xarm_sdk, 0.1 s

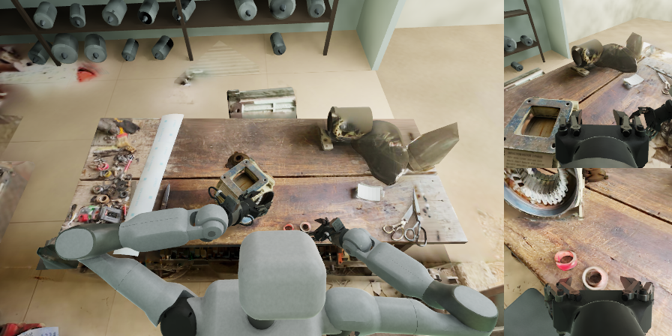R 388 -232 40, 50 41 -77, 64 -77 1, 89. L 392 -32 332, 58 -58 -57, -71 -71 -1, 62. Camera -96 3 1285, 55 1 -84, -3 -100 -3
right.set_servo_cartesian([388.2, -232.3, 39.5, 179.6, -40.0, 39.9])
right.set_gripper_position(850)
left.set_servo_cartesian([391.7, -32.1, 332.1, -179.5, -55.0, -45.5])
left.set_gripper_position(585)

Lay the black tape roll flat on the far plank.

right.set_servo_cartesian([385.8, -228.6, 37.5, 180.0, -39.9, 39.8])
left.set_servo_cartesian([392.0, -32.3, 332.1, -179.5, -55.0, -45.5])
left.set_gripper_position(590)
